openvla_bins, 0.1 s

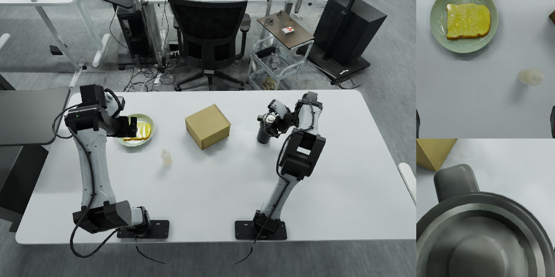R 282 -70 1042, -54 7 84, 57 -70 43, 98. L -304 -32 805, -1 7 100, 100 0 1, 98. Camera 984, -1 -53 -85

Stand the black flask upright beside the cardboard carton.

127 128 128 128 128 128 255 128 128 128 128 128 128 255
